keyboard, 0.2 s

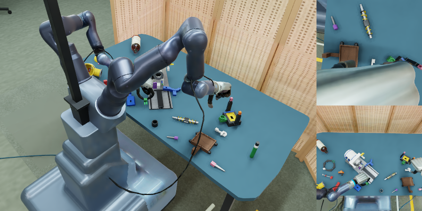R 271 793 861, -15 98 10, 55 0 83, 55, tips -13 84 129, -27 129 150, -30 77 98, -43 78 81, -58 81 72. L -56 938 1033, 4 85 -53, 100 -1 6, 17, tips -4 93 113, 16 109 145, 17 78 90, 32 83 76, 51 85 69. Camera 994, 1 69 72, 100 -1 0

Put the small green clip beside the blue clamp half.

R> z5 L> d16 r5 w15 i8 e1 x17
